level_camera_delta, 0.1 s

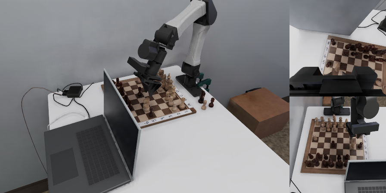R 18 532 702, -41 88 -26, -55 0 84, 33. Camera 644, 0 62 78, 100 0 0

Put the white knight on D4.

R497507498500500500499
